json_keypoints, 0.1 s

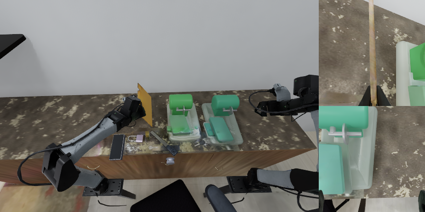R 275 -451 317, 50 -3 -87, -1 -100 3, 98. L 372 192 209, 71 -21 -67, 11 -91 39, 4. Camera -91 69 838, 62 1 -79, -2 -100 -3
{"right": {"points": [215.0, -447.7, 420.8, 275.1, -392.3, 314.8, 274.4, -510.5, 318.6]}, "left": {"points": [286.7, 216.3, 289.2, 373.4, 180.5, 213.4, 370.8, 202.6, 203.8]}}

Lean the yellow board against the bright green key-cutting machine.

{"right": {"points": [215.0, -447.8, 420.9, 275.2, -392.4, 315.1, 274.5, -510.5, 318.9]}, "left": {"points": [290.0, 171.3, 294.2, 380.9, 150.5, 218.0, 378.8, 169.7, 212.9]}}
